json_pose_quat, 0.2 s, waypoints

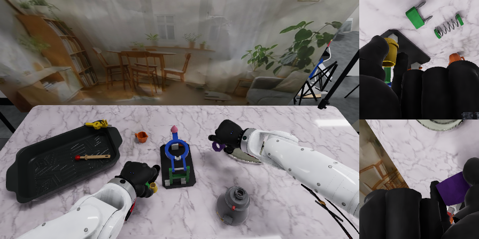R 542 -177 93, 15 4 -99, -79 -60 -15, 40, tips -24 -122 188, -8 -178 199, -24 -135 99, -2 -129 88, 10 -129 84. L 358 75 106, -3 -44 -90, 99 7 -7, 18, tips -10 142 196, 1 161 184, -23 135 90, -9 132 79, 7 126 76. Camera 96 -11 705, 68 0 -73, 0 -100 1
{"right": {"position": [0.542, -0.177, 0.093], "rotation": [0.053, -0.892, 0.445, -0.060], "gripper": 0.040, "thumb": [-0.024, -0.122, 0.188], "index": [-0.008, -0.178, 0.199], "middle": [-0.024, -0.135, 0.099], "ring": [-0.002, -0.129, 0.088], "little": [0.010, -0.129, 0.084]}, "left": {"position": [0.358, 0.075, 0.106], "rotation": [0.141, 0.658, 0.718, -0.180], "gripper": 0.018, "thumb": [-0.010, 0.142, 0.196], "index": [0.001, 0.161, 0.184], "middle": [-0.023, 0.135, 0.090], "ring": [-0.009, 0.132, 0.079], "little": [0.007, 0.126, 0.076]}}

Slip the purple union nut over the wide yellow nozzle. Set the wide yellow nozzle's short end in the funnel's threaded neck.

{"right": {"position": [0.540, -0.193, 0.101], "rotation": [0.078, -0.878, 0.471, -0.029], "gripper": 0.024}, "left": {"position": [0.353, 0.041, 0.115], "rotation": [0.139, 0.682, 0.691, -0.198], "gripper": 0.000, "thumb": [-0.011, 0.142, 0.196], "index": [0.001, 0.162, 0.184]}}
